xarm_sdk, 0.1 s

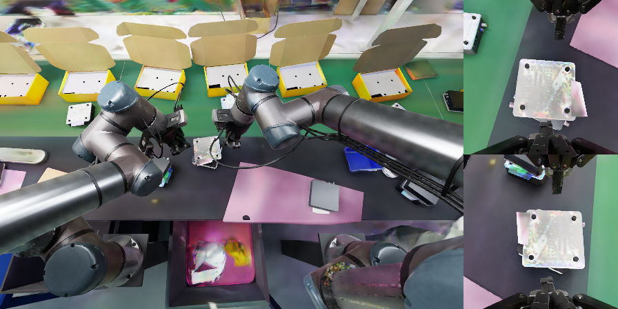R 390 23 113, -6 30 -95, 98 17 -1, 0. L 378 172 112, 5 -31 -95, -98 -18 1, 0. Camera 72 5 750, 39 0 -92, 0 -100 0
right.set_servo_cartesian([390.4, 22.7, 113.4, -179.4, -17.7, 99.9])
right.set_gripper_position(4)
left.set_servo_cartesian([377.7, 172.1, 112.4, 179.7, -18.2, -79.6])
left.set_gripper_position(4)

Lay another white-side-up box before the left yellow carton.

right.set_servo_cartesian([392.5, 26.5, 112.4, -179.4, -17.7, 100.2])
right.set_gripper_position(0)
left.set_servo_cartesian([378.5, 176.1, 112.4, 179.8, -18.2, -79.6])
left.set_gripper_position(0)
